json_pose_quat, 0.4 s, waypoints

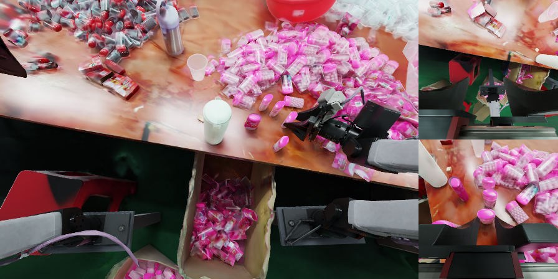R 301 -272 38, 63 72 -30, 75 -66 0, 37. L 276 356 310, 48 -2 -88, -2 -100 1, 87. Camera 52 1 558, 34 -2 -94, -3 -100 1
{"right": {"position": [0.301, -0.272, 0.038], "rotation": [0.243, -0.734, -0.334, -0.540], "gripper": 0.037}, "left": {"position": [0.276, 0.356, 0.310], "rotation": [0.009, 0.969, -0.011, 0.245], "gripper": 0.087}}

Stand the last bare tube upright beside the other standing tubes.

{"right": {"position": [0.298, -0.268, 0.035], "rotation": [0.252, -0.732, -0.336, -0.537], "gripper": 0.026}, "left": {"rotation": [0.009, 0.969, -0.011, 0.246]}}
